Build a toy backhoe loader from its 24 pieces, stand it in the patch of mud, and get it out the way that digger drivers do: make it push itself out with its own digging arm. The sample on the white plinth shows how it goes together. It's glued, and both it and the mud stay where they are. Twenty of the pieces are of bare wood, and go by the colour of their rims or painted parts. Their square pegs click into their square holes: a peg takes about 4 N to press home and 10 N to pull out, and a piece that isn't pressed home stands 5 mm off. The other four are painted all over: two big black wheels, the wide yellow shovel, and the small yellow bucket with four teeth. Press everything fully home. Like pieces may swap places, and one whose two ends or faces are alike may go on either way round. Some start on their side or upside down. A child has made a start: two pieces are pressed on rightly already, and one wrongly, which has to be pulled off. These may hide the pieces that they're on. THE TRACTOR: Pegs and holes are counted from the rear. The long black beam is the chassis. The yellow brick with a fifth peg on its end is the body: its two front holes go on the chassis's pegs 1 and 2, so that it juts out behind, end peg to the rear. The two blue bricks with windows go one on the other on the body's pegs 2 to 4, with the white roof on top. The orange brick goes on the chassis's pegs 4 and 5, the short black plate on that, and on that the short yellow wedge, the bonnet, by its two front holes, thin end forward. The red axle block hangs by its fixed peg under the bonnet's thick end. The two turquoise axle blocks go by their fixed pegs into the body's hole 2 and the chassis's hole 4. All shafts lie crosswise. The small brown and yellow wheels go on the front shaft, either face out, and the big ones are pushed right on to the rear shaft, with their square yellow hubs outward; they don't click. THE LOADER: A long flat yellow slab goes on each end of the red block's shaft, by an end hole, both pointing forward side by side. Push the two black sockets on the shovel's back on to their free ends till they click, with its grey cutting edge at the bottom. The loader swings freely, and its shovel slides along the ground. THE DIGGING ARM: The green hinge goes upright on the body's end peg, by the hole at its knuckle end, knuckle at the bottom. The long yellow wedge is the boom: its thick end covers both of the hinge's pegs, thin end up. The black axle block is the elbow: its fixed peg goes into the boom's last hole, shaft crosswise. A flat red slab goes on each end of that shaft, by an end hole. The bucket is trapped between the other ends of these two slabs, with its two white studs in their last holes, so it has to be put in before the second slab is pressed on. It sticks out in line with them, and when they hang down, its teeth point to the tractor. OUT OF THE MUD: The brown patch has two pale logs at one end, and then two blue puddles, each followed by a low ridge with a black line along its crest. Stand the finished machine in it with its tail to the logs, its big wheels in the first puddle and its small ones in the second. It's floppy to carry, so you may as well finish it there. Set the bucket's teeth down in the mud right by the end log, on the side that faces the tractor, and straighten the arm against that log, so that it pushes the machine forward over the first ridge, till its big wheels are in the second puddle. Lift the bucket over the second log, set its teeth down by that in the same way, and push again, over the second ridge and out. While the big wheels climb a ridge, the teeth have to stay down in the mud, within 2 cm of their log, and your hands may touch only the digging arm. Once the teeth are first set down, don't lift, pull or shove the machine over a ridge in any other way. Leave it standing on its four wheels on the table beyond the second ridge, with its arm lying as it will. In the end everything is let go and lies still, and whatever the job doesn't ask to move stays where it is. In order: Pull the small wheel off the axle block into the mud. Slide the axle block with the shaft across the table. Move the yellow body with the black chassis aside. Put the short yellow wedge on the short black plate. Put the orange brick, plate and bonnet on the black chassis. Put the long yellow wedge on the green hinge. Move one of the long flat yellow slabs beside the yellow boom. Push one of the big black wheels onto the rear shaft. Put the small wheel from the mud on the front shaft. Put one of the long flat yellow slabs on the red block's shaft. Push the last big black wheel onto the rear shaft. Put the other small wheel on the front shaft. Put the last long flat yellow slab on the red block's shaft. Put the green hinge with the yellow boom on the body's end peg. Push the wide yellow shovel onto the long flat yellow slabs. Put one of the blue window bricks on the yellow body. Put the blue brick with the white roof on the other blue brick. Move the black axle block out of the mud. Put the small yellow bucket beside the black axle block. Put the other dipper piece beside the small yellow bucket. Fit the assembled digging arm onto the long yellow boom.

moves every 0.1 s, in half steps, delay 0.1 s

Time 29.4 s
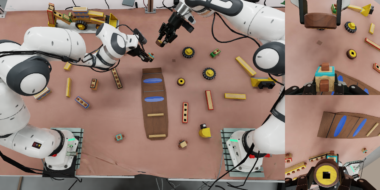C572 R520716395444567450535465413051e622642331 L507731380568573497538462416032e402616309

R564582481544484464490 L504502502
R572580479546482462490 L504502502
R576578477546482462490 L504502502
R580576477544480462490 L502500502
